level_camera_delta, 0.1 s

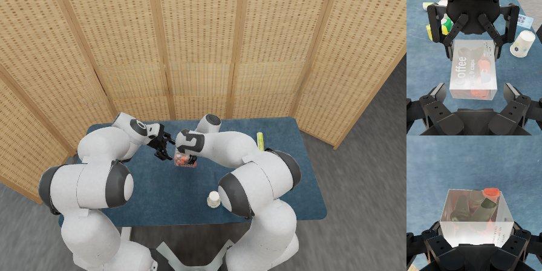R -72 1032 590, -34 94 2, -7 -1 -100, 82. L -158 994 593, 67 74 -5, -7 -1 -100, 85. Camera 1185, 0 82 57, 100 0 0

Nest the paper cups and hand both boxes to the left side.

R500500500500500500460 L506510501500500501500
